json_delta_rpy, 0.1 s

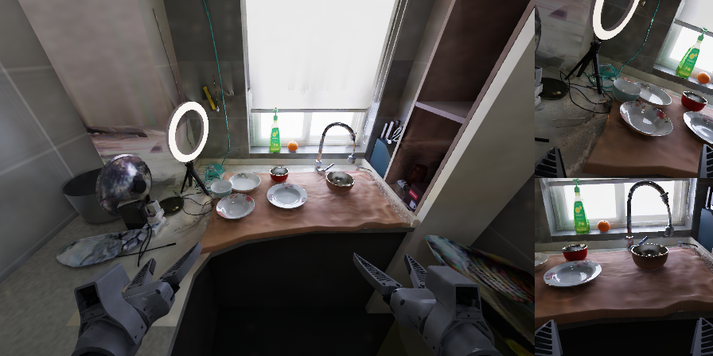R 352 -262 208, 94 -1 -35, -2 -100 -2, 119. L 358 257 220, 94 0 -33, 12 -94 33, 119. Base. Camera 51 25 651, 84 0 -55, 0 -100 0

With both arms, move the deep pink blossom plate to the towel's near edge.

{"base": {"forward": 4.8, "left": -1.8, "turn_left": 0.0}}
